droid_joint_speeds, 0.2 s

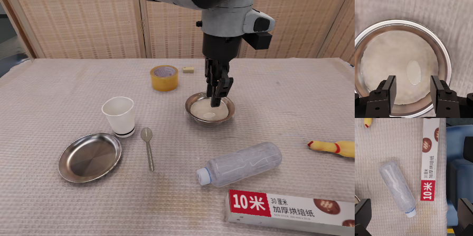R joints 0 -41 0 -153 1 113 44, 334 -248 316, 2 2 -100, -100 0 -2, 85. L joints -19 33 -16 -104 13 135 -10, 541 -109 90, 0 1 -100, -97 -23 0, 35. Camera 147 -62 366, 74 8 -67, 10 -99 -1

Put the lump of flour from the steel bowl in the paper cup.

[0.00, 0.00, 0.00, 0.00, 0.00, 0.00, 0.00, 0.00, -0.04, 0.11, 0.06, -0.01, 0.01, 0.11, -0.16, 0.59]
